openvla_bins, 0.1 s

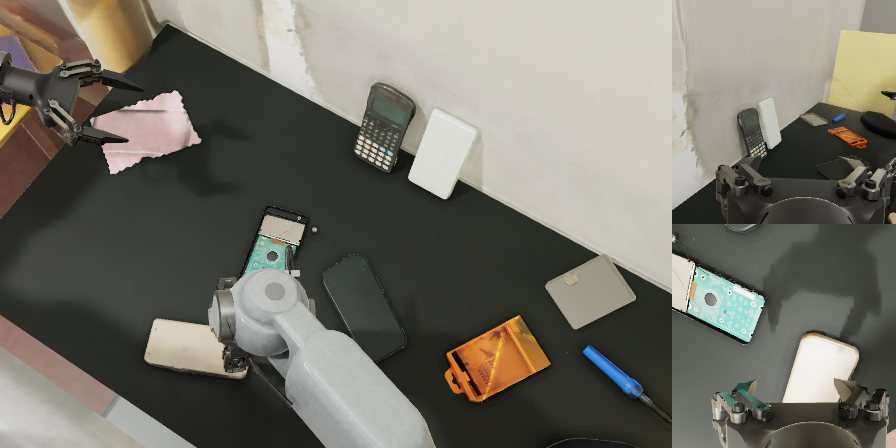R -171 157 1072, -31 17 94, 11 98 -15, 89. L -290 -156 994, 95 22 21, -11 88 -46, 89. Camera 1117, 0 -37 -93

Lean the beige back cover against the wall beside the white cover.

123 132 128 122 123 135 255 128 128 128 128 128 128 255
